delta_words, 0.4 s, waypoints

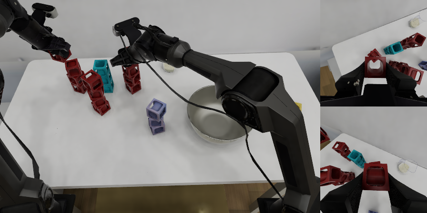R -101 498 567, -35 71 61, 87 1 49, 44. L -334 485 579, 16 91 39, 93 -1 -36, 45. Camera 695, -1 81 59, 100 2 0

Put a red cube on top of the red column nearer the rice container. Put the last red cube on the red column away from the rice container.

R left 15 down 21 away 26 ccw 1 tipright 1 close 25 L right 7 down 30 away 19 tipaway 0 close 25
